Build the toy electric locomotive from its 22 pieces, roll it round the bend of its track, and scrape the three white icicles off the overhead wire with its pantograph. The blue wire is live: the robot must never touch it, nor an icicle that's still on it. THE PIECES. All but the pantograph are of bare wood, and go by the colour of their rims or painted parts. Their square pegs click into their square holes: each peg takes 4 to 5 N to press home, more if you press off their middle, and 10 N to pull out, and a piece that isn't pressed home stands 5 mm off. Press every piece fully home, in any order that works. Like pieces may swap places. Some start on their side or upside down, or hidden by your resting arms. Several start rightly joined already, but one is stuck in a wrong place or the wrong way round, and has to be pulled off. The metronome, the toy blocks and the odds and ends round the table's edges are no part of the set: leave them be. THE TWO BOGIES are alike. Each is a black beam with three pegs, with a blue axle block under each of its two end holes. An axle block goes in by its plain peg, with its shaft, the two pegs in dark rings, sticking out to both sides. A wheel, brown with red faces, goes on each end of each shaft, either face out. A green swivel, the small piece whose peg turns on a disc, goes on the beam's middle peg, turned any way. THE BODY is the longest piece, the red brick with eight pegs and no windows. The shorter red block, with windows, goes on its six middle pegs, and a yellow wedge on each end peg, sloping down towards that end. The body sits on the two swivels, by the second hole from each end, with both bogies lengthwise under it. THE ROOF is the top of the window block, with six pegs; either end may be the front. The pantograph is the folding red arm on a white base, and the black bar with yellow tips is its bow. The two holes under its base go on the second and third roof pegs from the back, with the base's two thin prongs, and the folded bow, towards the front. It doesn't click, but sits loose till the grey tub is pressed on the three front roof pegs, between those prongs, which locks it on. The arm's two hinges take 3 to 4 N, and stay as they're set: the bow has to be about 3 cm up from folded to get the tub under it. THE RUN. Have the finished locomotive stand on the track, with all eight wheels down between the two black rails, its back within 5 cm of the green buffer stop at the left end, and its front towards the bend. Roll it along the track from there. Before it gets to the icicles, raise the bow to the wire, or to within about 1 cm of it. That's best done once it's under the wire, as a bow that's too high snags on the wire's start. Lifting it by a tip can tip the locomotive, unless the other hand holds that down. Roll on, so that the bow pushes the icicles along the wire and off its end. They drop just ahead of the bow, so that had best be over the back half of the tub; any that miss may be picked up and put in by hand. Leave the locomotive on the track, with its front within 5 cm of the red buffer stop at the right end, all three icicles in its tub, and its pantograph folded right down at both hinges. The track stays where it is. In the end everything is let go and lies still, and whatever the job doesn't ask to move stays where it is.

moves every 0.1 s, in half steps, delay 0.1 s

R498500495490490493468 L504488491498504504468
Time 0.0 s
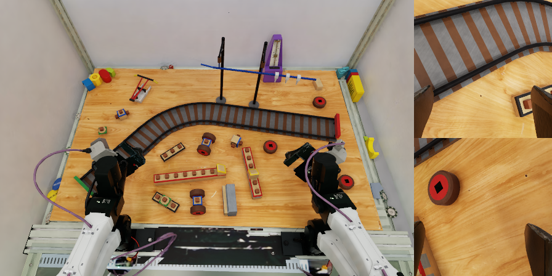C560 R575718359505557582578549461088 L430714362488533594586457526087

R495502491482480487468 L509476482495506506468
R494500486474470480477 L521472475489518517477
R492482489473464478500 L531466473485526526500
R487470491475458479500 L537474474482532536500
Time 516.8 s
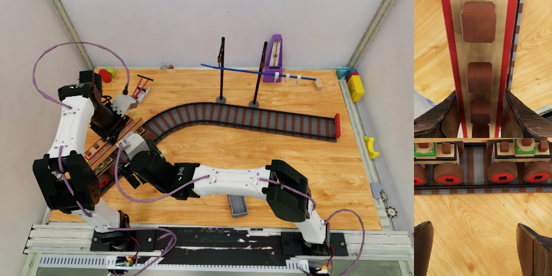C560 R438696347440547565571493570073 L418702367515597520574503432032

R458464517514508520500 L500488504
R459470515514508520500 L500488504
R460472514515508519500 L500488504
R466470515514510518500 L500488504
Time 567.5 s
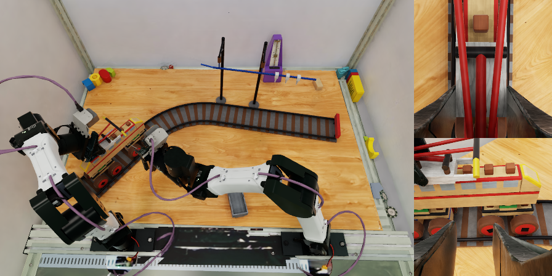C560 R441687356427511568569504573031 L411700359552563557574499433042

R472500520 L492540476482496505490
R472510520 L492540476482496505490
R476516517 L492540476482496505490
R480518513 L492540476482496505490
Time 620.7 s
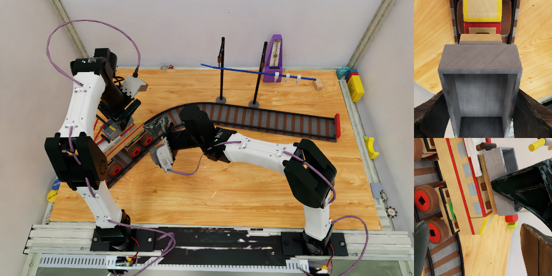C560 R447687356404526511482415549080 L425694377512598514574500433052

L501510503
L501508503
L499506502
L499506502
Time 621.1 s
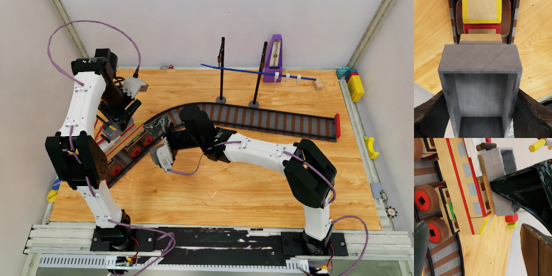C560 R447687356404526511482415549080 L425695377512598513574500432052

L499506502
L500510504496500500490
L500514504
L500510504
L499506502
L499506502
L499506502
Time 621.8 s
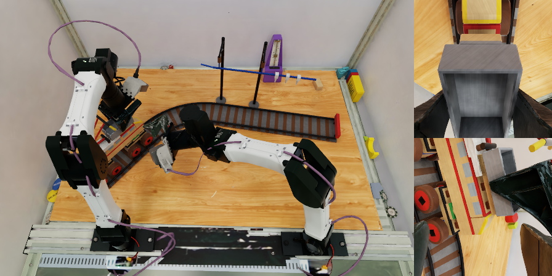C560 R447687356404526511482415549080 L425695377512599512574499432052

L501506503
L501506503
L499506502
L499506502
L499506502
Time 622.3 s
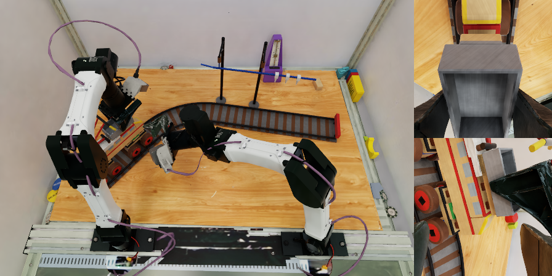C560 R447687356404526511482415549080 L425695377512599512574499432052

L499506502
L500498500501500498490
L503490499504500497490
L501484498505500498490
L502478496507500499490
L503476499508500497490
L504476500510500498490
L503478499507500499490
L502480496507500499490
L501480498507500499490
L502480496507500499490
L502480496507500499490
L501480498507500499490
L501480498507500499490
L502480496507500499490
L502480496507500499490
L502480496507500499490
L502480496507500499490
L502480496507500499490
L501480498507500499490
L501480498507500499490
L501484498
L501488498
L500492500
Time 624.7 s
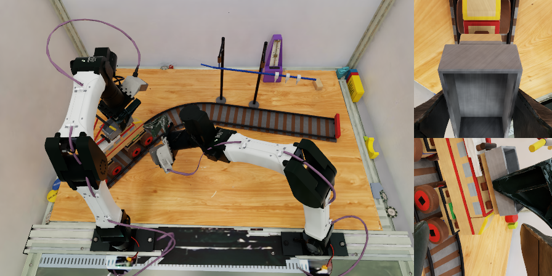C560 R447687356404526511482415549080 L425694377512598513574500432052

L502492501
L502492501
L502492501
L502492501
L502492501
L502492501
L502492501
L502494501
L502496501
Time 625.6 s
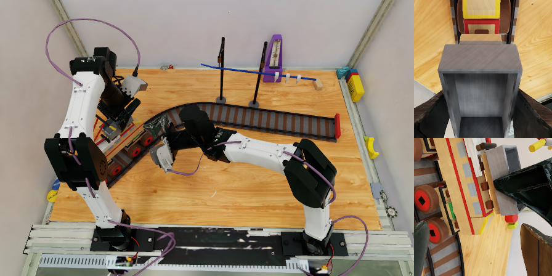C560 R447687356404526511482415549080 L425693377512598514574501432052

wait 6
L500504500498500499490
L499508502
L499512502496500500490
L498516504494500499490
L498520504491500500490
L498524504491500500490
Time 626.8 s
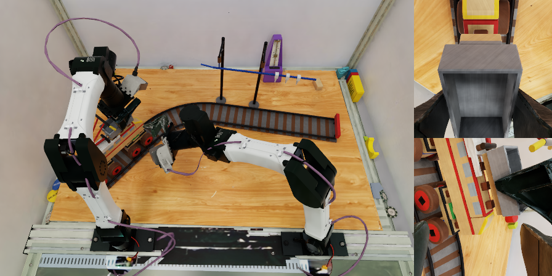C560 R447687356404526511482415549080 L426692377513598515574501432052

L498532504488500501490
L498538504487500500490
L498536504487500500490
L499530502488500501490
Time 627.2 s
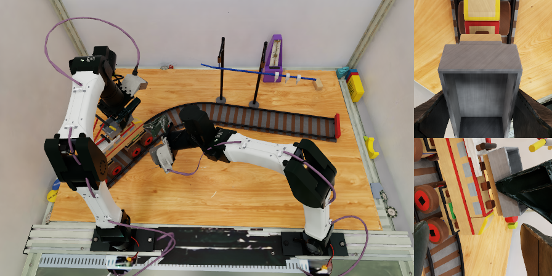C560 R447687356404526511482415549080 L426693377513598515574501432052

L497526501491500500490
L497522501491500500490
L498524499491500500490
L498522499491500500490
L498524499491500500490
L498524499491500500490
L497524501491500500490
L497522501491500500490
L498524499491500500490
L498524499491500500490
L497524501491500500490
L498522499491500500490
L498522499491500500490
L497524501491500500490
L498524499491500500490
L498524499491500500490
L498524499491500500490
L497524501491500500490
L497522501491500500490
L498522499491500500490
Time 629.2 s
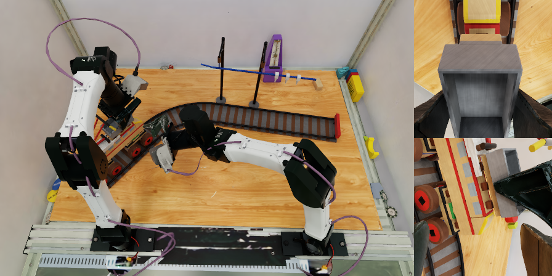C560 R447687356404526511482415549080 L426693377513598514574500432052

L498520499491500500490
L498518499493500501490
L498518499493500501490
L498518499493500501490
L498518499493500501490
L497510496496498500490
L498498495498498499490
L497490492503498499490
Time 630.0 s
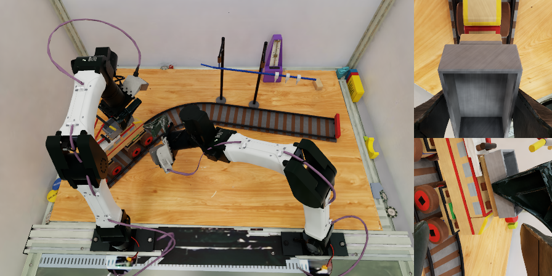C560 R447687356404526511482415549080 L426694378513598513574499432052

L497484492
L499482493504498500490
L501480494
L499484493
L497486492
L497486492
L497486492
L497486492
L497486492
L497486492
L499492493
L500500496
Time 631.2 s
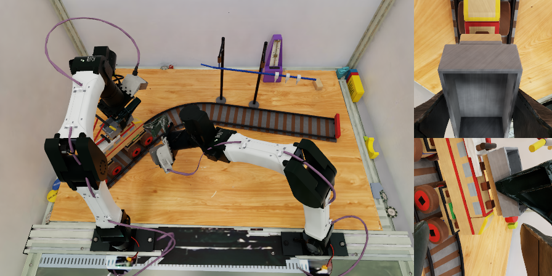C560 R447687356404526511482415549080 L426692377513598515574501432052

L500506496
L499508497
L499508497
L499508497
L499506497
L499508497
L499508497
L499506497
L499508497
L500508496
L500508496
L499506497
L499506497
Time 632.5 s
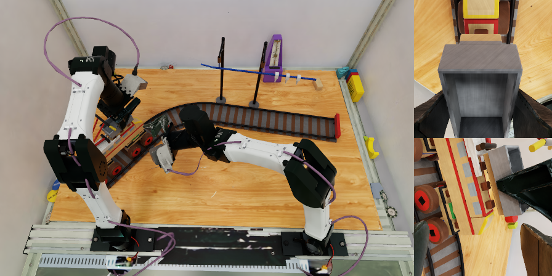C560 R447687356404526511482415549080 L426692377513598516574501432052

L499504497
L501504498
L501504498
L499504497
L498504499
L498504499
L499502497499500502490
hold
L499504497
L497504496
L496504498
L498504499
L497504501
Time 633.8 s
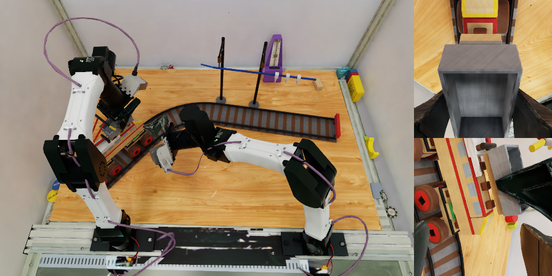C560 R447687356404526511482415549080 L426692376513598516574501432052

hold
hold
L497504501
L497504501
L497504501
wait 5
L499506502
L499510502497500501490
L499512502496500500490
L501514503
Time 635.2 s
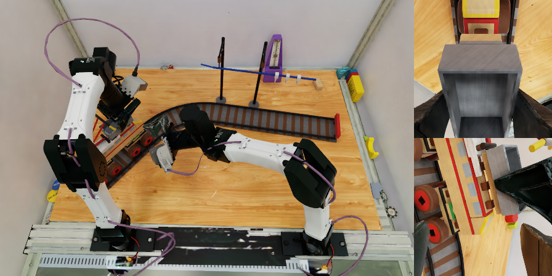C560 R447687356404526511482415549080 L425693376512598515574501432052

L500518504493500501490
L500520504491500500490
L501524507491500500490
L501530507489500499490
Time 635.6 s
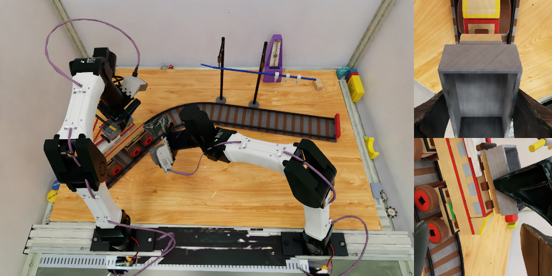C560 R447687356404526511482415549080 L425693376512598515574501432052

L502528505489500499490
L502520505491500500490
L501514503494500499490
L501512503
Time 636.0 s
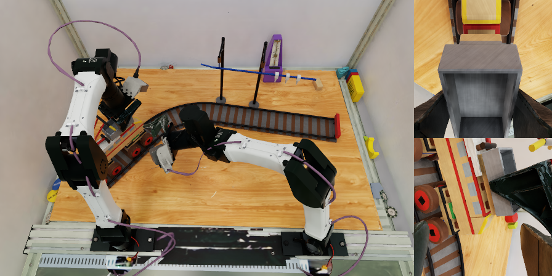C560 R447687356404526511482415549080 L425695377512598513574500432052

L501512503
L501512503
L501512503
L501512503
L501510503
L501506503
hold
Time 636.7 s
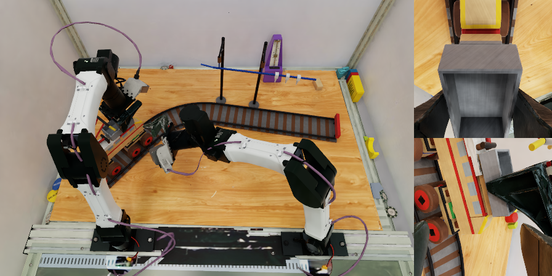C560 R447687356404526511482415549080 L425696377512599510574498433052

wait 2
L500502500504502502490
L500502500506502501490
L502514496503502499490
L503524495498502499490
L504534491492502498490
L505544489486502497490
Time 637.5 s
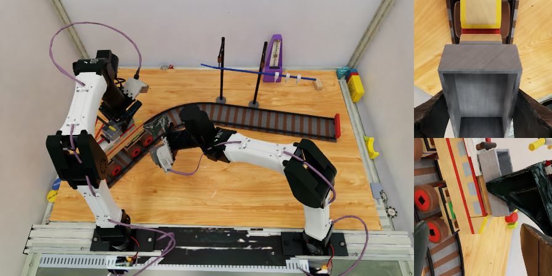C560 R447687356404526511482415549080 L425696377512599511574499433052

L506552487484502497490
L507558486482502496490
L510562485480502495490
L510556485480502495490
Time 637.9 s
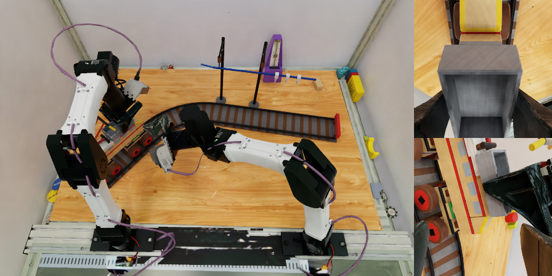C560 R447687356404526511482415549080 L425698377512599511574498433052

L500500500500500500490
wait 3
L503490504504500500490
L505480509508500497490
L505480509508500497525
L503482508508500497525
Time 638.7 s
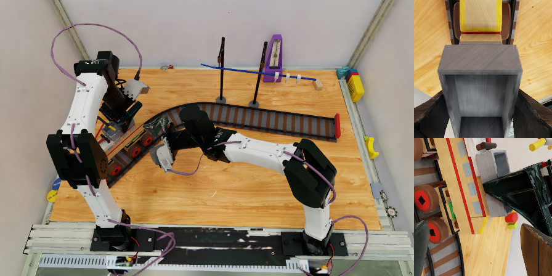C560 R447687356404526511482415549080 L425698377512599511574498433053

L503482508508500497522
L505486504505500498500
L505486504505500498500
L505486504505500498500
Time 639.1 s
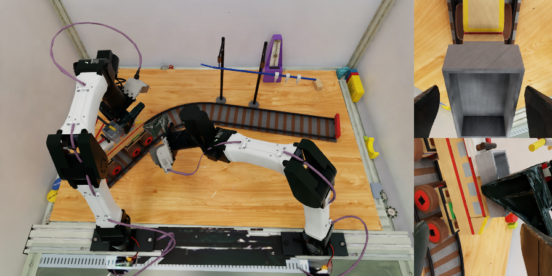C560 R447687356404526511482415549080 L425697378512599512574499433076

L503486504
L504488502
L504488502
L504488502
L504488502
L504488502
L504488502
L504488502
L504488502
L504490500
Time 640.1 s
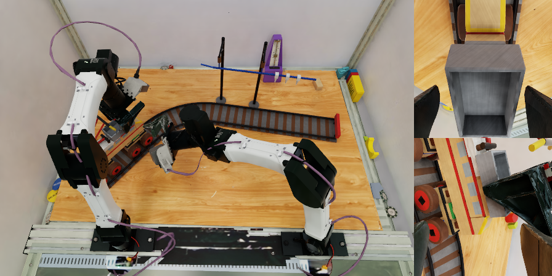C560 R447687356404526511482415549080 L425696378512598513574500433076

L503492499
L504494497
L504494497
L504494497
L504494497
L504494497
L504494497
L504494497
L502494496
